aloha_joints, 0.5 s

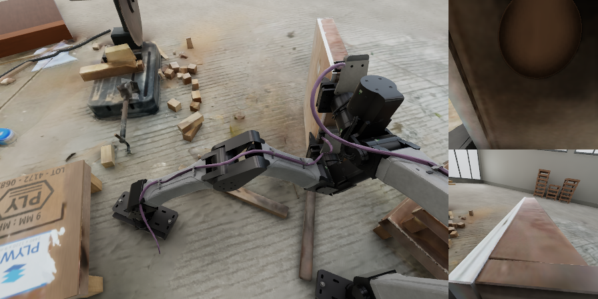R joints 34 82 59 18 19 -7, 413 -95 351, 96 26 -9, 27 -95 16, 47. L joints -64 149 117 0 -83 -40, 395 -129 160, 94 34 -6, 34 -93 15, 48. Camera -118 7 701, 53 20 -82, 36 -93 1
[-1.120, 2.603, 2.050, 0.008, -1.455, -0.697, 0.53, 0.597, 1.427, 1.024, 0.307, 0.334, -0.127, 0.52]

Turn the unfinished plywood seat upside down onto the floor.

[-1.110, 2.642, 2.034, 0.074, -1.376, -0.726, 0.05, 0.604, 1.462, 0.980, 0.372, 0.313, -0.173, 0.01]
